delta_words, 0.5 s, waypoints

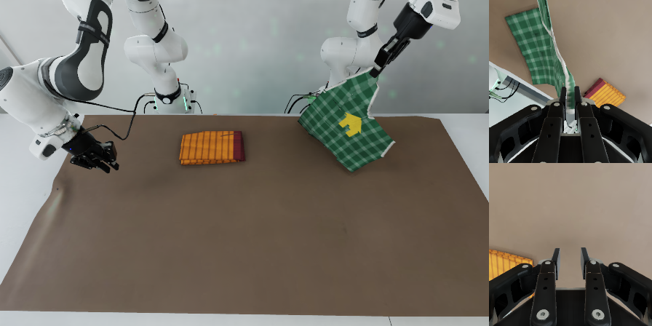R -403 695 484, 30 95 2, -94 30 -15, 28. L 352 453 629, -25 97 0, -70 -18 -69, 12. Camera 879, 0 81 59, 100 -1 0

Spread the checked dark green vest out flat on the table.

R right 0 open 1 L left 36 down 55 near 41 tipaway 1 ccw 1 tipright 2 close 11
